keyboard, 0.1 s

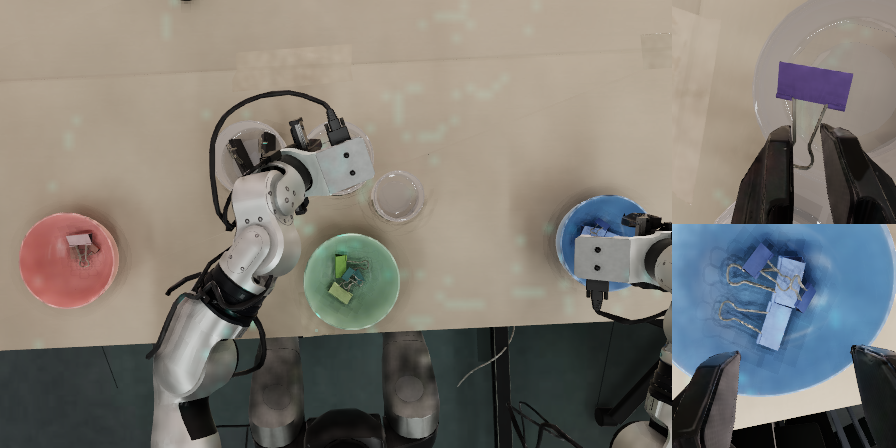R 363 630 -38, 11 99 12, 0 -12 99, 49. L -25 646 80, 29 88 37, 28 29 -91, 13. Camera 722, -1 100 -2, 100 1 0

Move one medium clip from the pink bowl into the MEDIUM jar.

R> f4 L> x13
